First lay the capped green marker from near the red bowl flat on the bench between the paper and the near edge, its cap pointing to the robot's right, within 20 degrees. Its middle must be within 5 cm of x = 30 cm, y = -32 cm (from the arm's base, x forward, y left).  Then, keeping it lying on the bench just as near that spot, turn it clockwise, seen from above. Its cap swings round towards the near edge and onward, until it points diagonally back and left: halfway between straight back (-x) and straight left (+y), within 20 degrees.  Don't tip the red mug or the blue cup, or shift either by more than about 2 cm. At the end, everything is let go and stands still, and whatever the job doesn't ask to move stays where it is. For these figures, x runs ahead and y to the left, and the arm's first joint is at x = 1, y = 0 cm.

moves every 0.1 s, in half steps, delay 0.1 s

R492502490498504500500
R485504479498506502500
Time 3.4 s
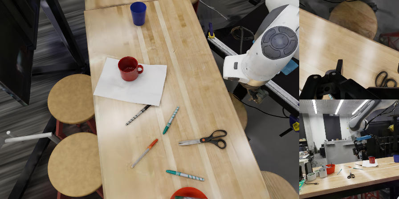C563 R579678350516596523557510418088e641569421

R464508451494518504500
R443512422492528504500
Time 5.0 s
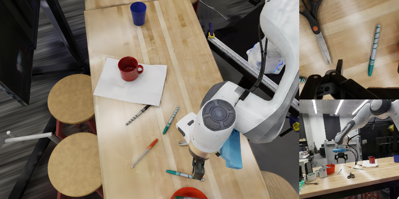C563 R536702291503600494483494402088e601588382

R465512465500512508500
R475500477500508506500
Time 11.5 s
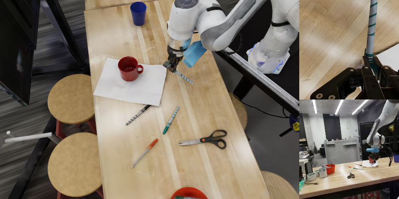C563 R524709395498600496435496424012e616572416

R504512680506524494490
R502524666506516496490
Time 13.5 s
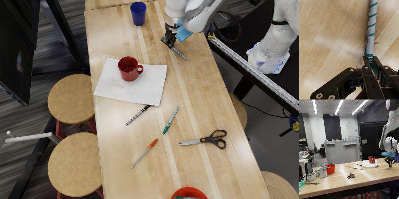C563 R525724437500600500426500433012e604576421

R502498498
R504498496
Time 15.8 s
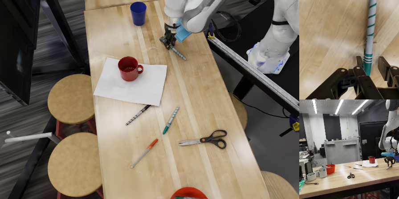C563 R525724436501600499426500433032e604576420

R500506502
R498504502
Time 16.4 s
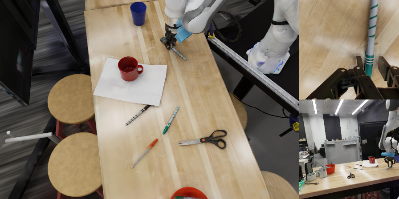C563 R525724436500600500426500433032e604576420

hold
hold
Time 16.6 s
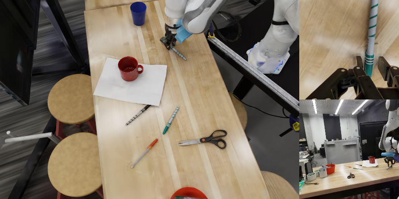C563 R525725436500600500426500433032e604576420

R498500500500500500468
R498500500500500500468
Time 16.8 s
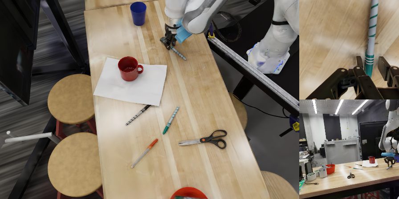C563 R525725436500600500426500433029e604576420

R498500500498500500471
R498500500498500500480
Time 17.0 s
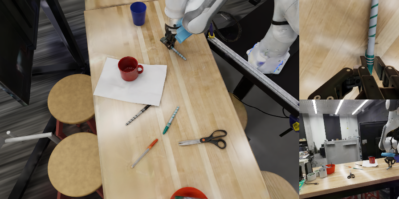C563 R525725436500600500426500433016e604576420

R502500502498510500488
R504500504498520500488
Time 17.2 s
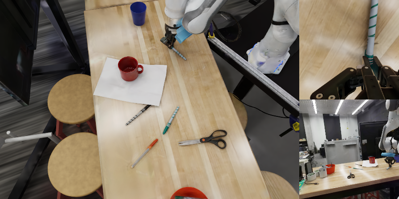C563 R525725436500600500426500433012e604576420

R510500508498546500488
R518502511498570500490
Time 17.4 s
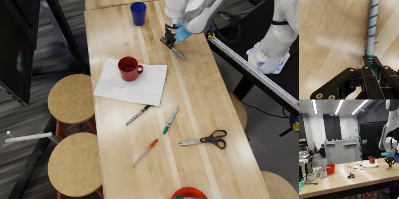C563 R525725437500600500422500438012e604576420

R528500507498596500490
R538500505498612500490
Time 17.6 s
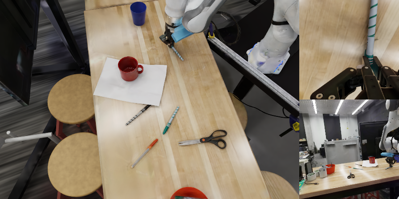C563 R525725438500600500412500453012e604576420

R546500500498622496490
R552500494498626492490
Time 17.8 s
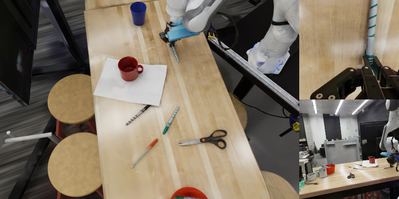C563 R527725439500600500402500481012e605576420

R555500486496626488490
R557500480493628484490
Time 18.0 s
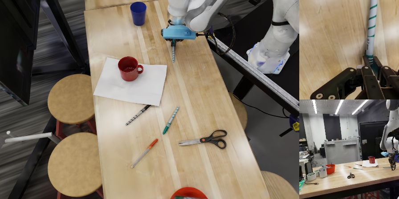C563 R529725439501600500401500514012e606575420

R557500474489628484490
R555500468487630484490
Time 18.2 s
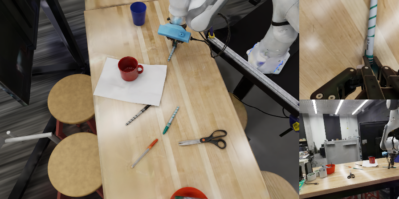C563 R532725438503600498415504552012e607575421

R551500460482630485490
R548500454480630487490
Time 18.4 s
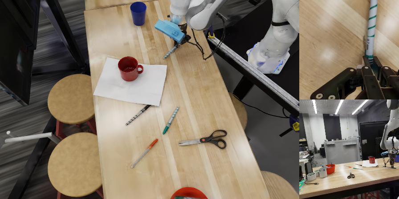C563 R533725438504600495431506572012e608575421

R542500451482620491490
R538500449484610493490
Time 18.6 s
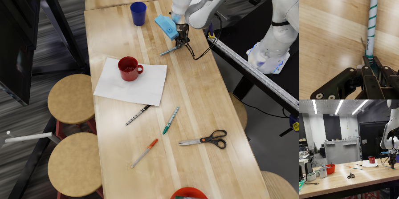C563 R535725435502599490465511593012e609574421

R532500455488582496490
R500500500500500500490
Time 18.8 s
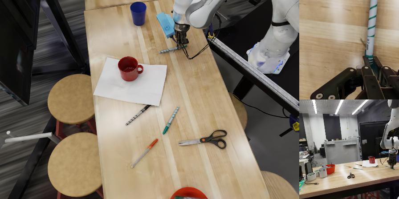C563 R535725435502599489473511596012e610574421

R500500500500500500490
R500500512500492500490
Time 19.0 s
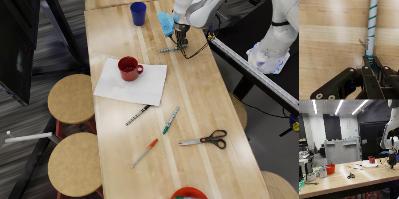C563 R535725434501599489477511597012e610574421

R500500512
R500500510
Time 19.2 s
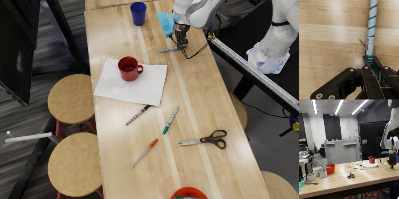C563 R535725435501599489476511597012e610574421

R500500508
R500500504
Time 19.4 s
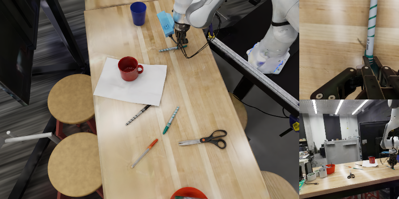C563 R536725435501599489477511597012e610574422

R500500504
R500498502500500498490
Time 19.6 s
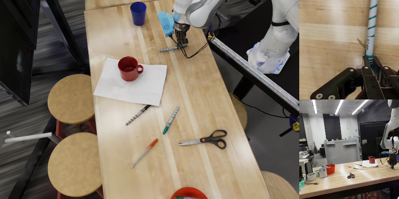C563 R536725435501599489477511597012e610574422

R500498500500508498490
R500498496500520498490
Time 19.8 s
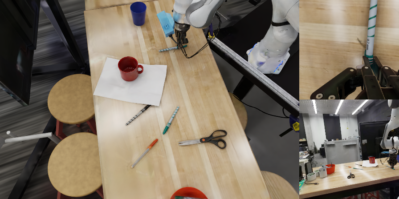C563 R536725435501599489476511597012e610574422

R500498492498532498490
R500498488498536498490
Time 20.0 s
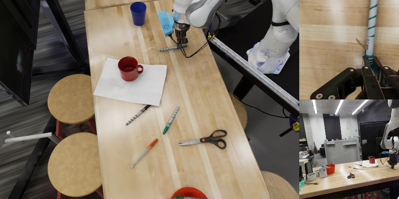C563 R536725436501599489482511598012e610574422

R501498484498538500490
R501498484498532500490
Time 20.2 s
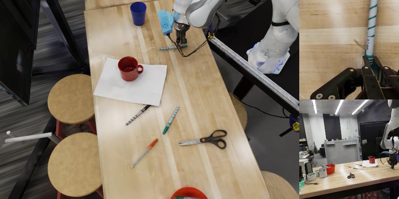C563 R536725436501599490491511599012e610574422

R501498484498526502490
R503498484498516502490
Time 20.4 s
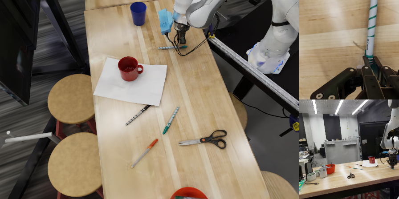C563 R535725435501599490495510599012e610574422

R504496486498512502490
R504496486496508502490
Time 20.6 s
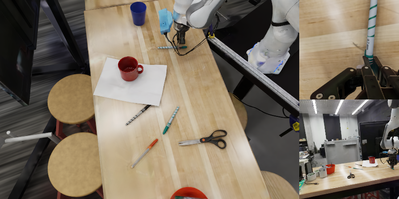C563 R535725435500599490498510599012e610574421

R504496486496506502490
R504496488496504500490
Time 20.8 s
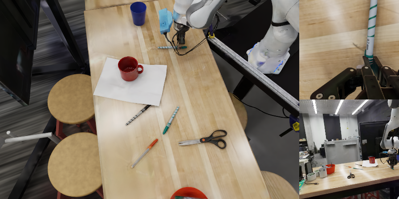C563 R535725435500599490500510599012e610574421

R506498490
R504498492
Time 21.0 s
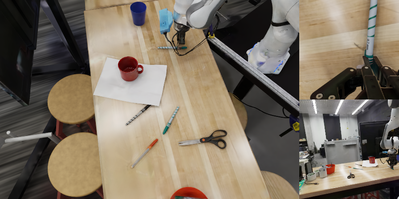C563 R535725434500599489501511599012e610574421

R504498494
R502498498
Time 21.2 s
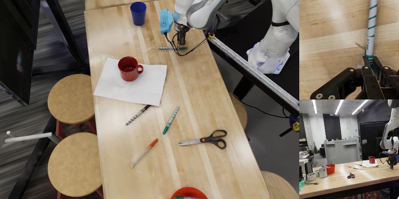C563 R536725434500599489501511599012e610574421

hold
hold
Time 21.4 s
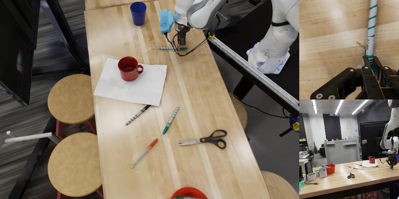C563 R536725433500599489501511599012e610574421

R500496500500500500533
R500494500500500500533
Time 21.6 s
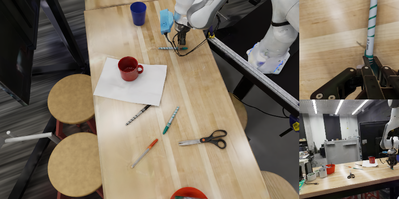C563 R536725433500599489501511599012e610574421

R500484500500498500532
R500474502500496500523
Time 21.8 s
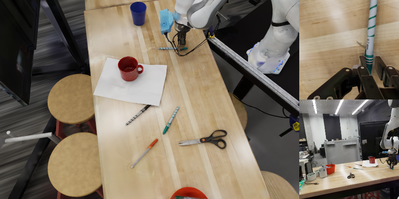C563 R536724433500599488501512599026e611574422

R500444502500482500515
R500414502500468500506
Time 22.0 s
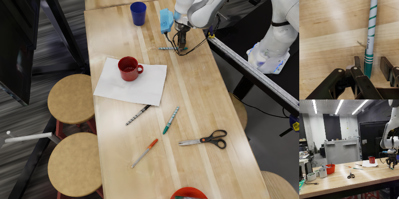C563 R536723433500599488500512599042e612573422

R500388502500460500500
R496368504500456502500
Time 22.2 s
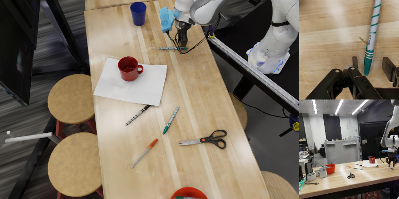C563 R536718433502599489491512599045e617572424

R496380510500464502500
R498398514500470502500
